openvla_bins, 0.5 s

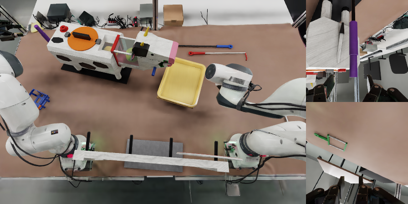R 550 -102 854, 85 9 51, -31 -69 65, 26. L -774 -420 891, 83 -22 51, -42 -85 31, 59. Camera 1040, -2 -35 -94

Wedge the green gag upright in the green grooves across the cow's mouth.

169 138 132 142 126 178 101 128 128 128 128 128 128 178
